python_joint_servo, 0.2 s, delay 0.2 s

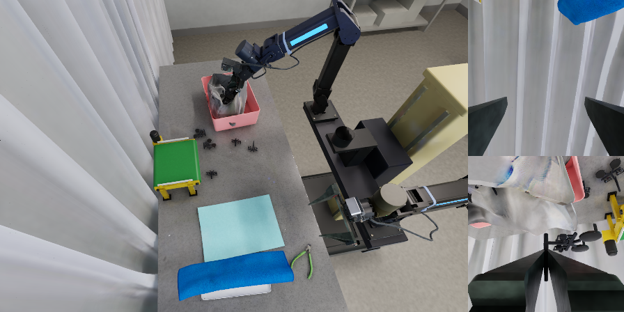R joints -17 88 54 -15 2 2, 383 -380 241, 61 -22 -76, 34 94 0, 4. L joints -1 4 0 -2 0 -5, 247 251 290, 99 -1 -10, 0 100 -9, 86. Camera 514 405 934, -10 -53 -84, -98 19 0
right.servo_j([-0.295, 1.544, 0.934, -0.262, 0.036, 0.036])
right.gripper.move(0.004)
left.servo_j([-0.017, 0.070, -0.001, -0.035, -0.008, -0.088])
left.gripper.move(0.086)

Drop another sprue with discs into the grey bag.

right.servo_j([-0.472, 1.545, 0.928, -0.258, -0.003, -0.011])
right.gripper.move(0.000)
